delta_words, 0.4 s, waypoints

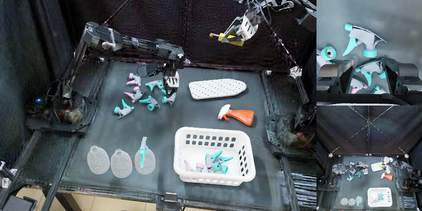R 224 493 750, -64 70 31, -44 -1 -90, 19. L 37 835 825, -22 98 -2, 12 0 -99, 43. Camera 900, 0 75 66, 100 0 0

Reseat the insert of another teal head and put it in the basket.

R right 0 tipaway 0 close 19 L left 10 down 47 near 3 tipaway 0 open 1
